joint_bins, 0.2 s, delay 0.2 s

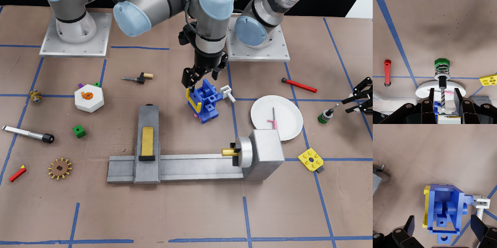R joints 132 -72 99 -118 -90 188, 355 114 135, -1 0 -100, -55 84 1, 87. L joints -30 -113 -103 -95 68 -23, 397 602 90, 2 -70 -71, 100 3 0, 32. Camera 869 17 792, -49 6 -87, 2 100 5

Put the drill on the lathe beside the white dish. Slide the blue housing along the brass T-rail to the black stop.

128 129 127 128 129 131 254 128 128 128 128 128 128 91
